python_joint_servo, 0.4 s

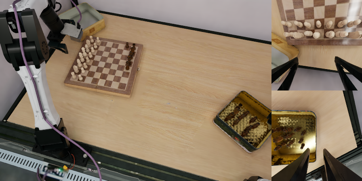R joints -14 81 57 -63 5 20, 230 -378 93, 3 -11 -99, -55 -83 7, 32. L joints 24 127 111 -72 11 111, 413 455 89, 13 -16 -98, -99 -6 -12, 86. Camera -119 6 725, 51 14 -85, 27 -96 0
right.servo_j([-0.237, 1.419, 1.003, -1.105, 0.094, 0.342])
right.gripper.move(0.032)
left.servo_j([0.421, 2.212, 1.929, -1.250, 0.200, 1.940])
left.gripper.move(0.086)

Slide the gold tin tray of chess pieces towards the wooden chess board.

right.servo_j([-0.254, 1.467, 0.915, -0.968, 0.092, 0.326])
left.servo_j([0.426, 2.379, 2.044, -1.337, 0.191, 1.946])
